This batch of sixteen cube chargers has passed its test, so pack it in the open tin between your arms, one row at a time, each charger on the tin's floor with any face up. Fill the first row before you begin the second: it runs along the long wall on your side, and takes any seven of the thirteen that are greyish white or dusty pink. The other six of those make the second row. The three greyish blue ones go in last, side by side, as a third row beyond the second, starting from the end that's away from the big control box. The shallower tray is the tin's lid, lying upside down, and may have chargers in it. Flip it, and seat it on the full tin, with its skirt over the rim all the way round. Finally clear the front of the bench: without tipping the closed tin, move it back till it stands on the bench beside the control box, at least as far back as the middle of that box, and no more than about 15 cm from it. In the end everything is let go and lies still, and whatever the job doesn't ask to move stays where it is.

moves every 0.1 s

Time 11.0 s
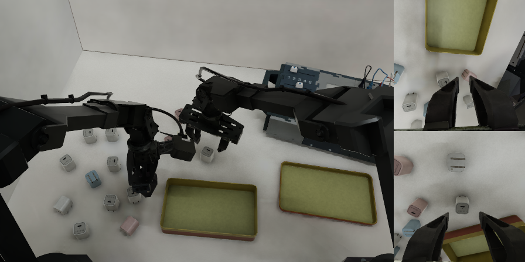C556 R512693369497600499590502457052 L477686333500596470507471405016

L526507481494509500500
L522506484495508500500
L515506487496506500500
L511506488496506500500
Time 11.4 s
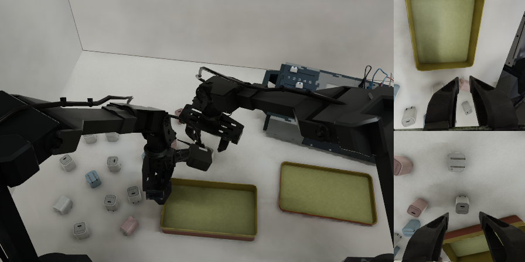C556 R512693369497600499590502457052 L484687329499595468499468405016

L510506490495506500500
L510505490495506501500
L509505490496506501500
L509505490496506501500
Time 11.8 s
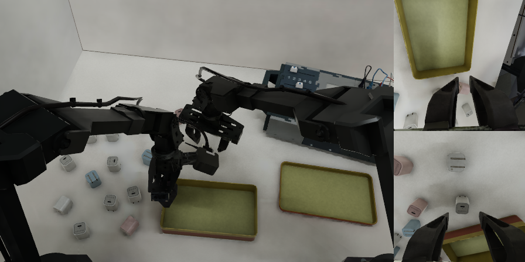C556 R512693369497600499590502457052 L487687328498594465494465406016

L508506490496506500500
L508506490496506500500
L506505492496504501500
L503505493497503501500
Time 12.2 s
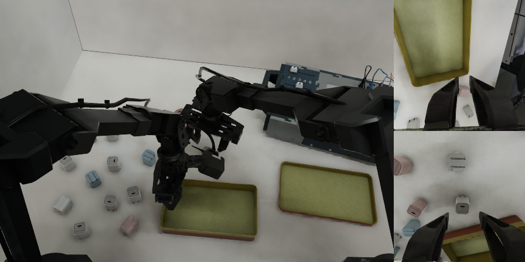C556 R512693369497600499590502457052 L489687327497593464490463407016

L501505494497502501500
L500505494498502501500
L500505494
L500505494
L500504495
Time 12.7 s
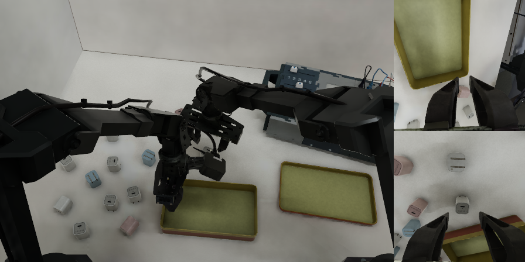C556 R512693369497600499590502457052 L490688326496593463489463408016

L499502496
L499501498
hold
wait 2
L489501505502494501536
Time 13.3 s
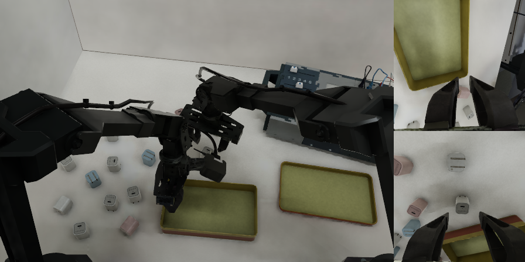C556 R512693369497600499590502457052 L489689325496593462488462408022

L479502510504488502536
L469502518506485502523
L463500524507485502505
L466499522507488502500
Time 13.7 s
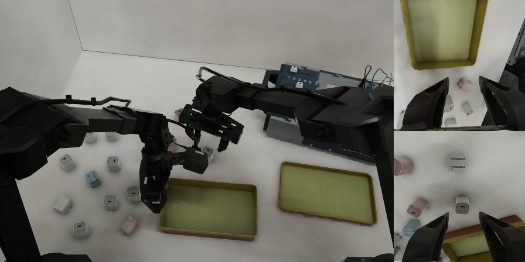C556 R512693369497600499590502457052 L480690330498594466502466406051

L466499521507488502500
L465500521507487501500
L467500520506488501500
L465500521506488502500
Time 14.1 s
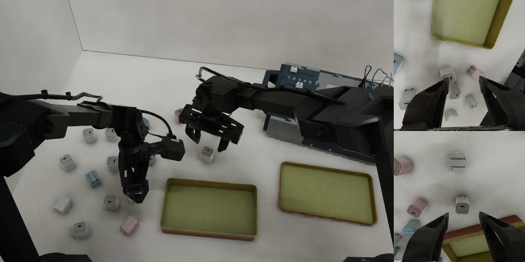C556 R512693369497600499590502457052 L469691336500596472515472405052

L464500521506488502500
L466499520507488502500
L464499521507488502500
L463498521507487502500
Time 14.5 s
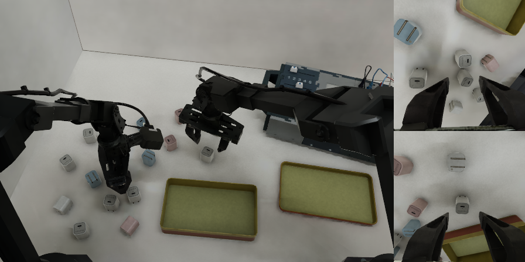C556 R512693369497600499590502457052 L457692342501598478527478406052

L466498520506488502500
L465497521506488502500
L464497525507487502500
L465497524507488502500
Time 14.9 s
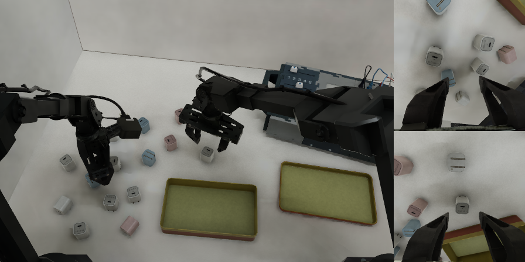C556 R512693369497600499590502457052 L446692348502599483540484410052

L463499524507488502500
L463500525507487502500
L465499523507488502500
L466501522506488502500
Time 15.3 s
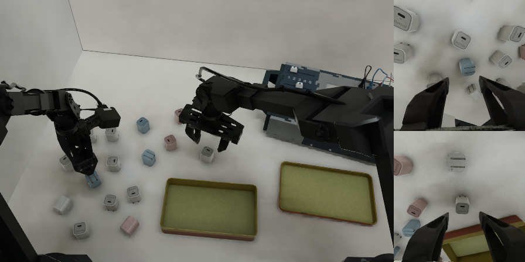C556 R512693369497600499590502457052 L435692354502599490551490415052

L468502520505489502500
L470502519505490502500
L474502517505491502500
L480501513504494502500
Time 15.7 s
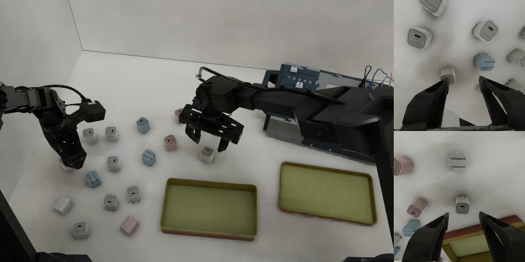C556 R512693369497600499590502457052 L427693358501600494559494419052

L484500511504494502500
L485499511504493501500
L485499511504493501500
L485499510504493501500
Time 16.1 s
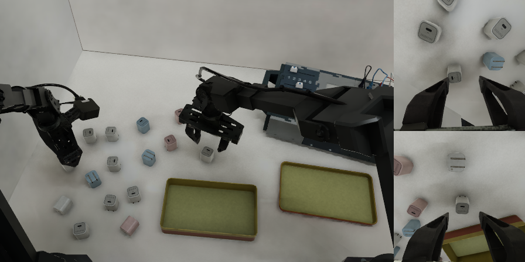C556 R512693369497600499590502457052 L424694360500600496563497422052

L486499510504493502500
L487499510504493502500
L486499510504494501500
L488498508503495501500
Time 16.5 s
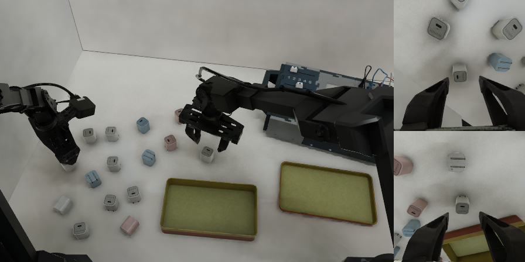C556 R512693369497600499590502457052 L421695361500600498567499425052

L490498506503496501500
L493497506502497501500
L494497505502498501500
L494497505502498501500
L494497505502498501500
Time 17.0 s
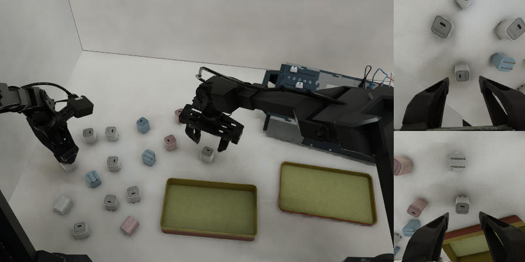C556 R512693369497600499590502457052 L420695362499600499568500426052

L495497504
L496498503
L498498502
L499499501
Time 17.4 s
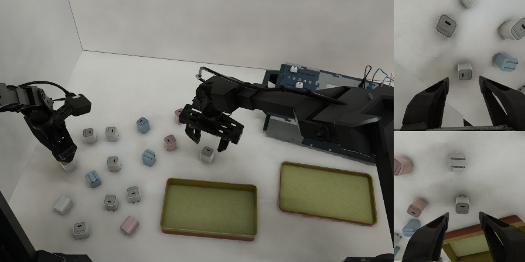C556 R512693369497600499590502457052 L419694363499600500569501427052

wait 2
L502505498501498500500
L504510496501497500500
L504518494
L504524492
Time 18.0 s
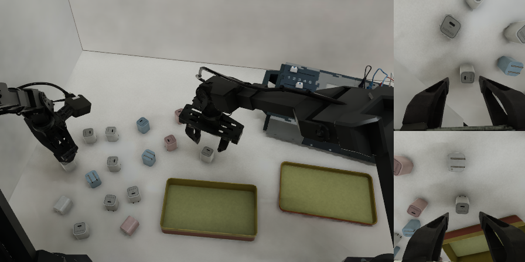C556 R512693369497600499590502457052 L419697364498600503571504429052

L504522492497500499492
L504517493497500499492
L504511493498500499493
L504507494
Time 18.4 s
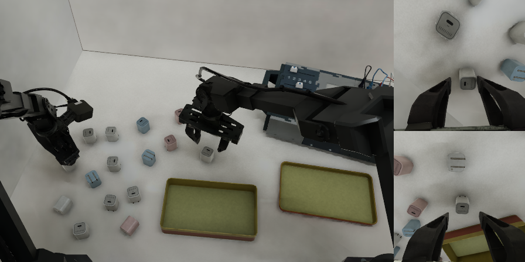C556 R512693369497600499590502457052 L419701363498600503571503429043

L504505494
L504505493
L503505492
L503504494
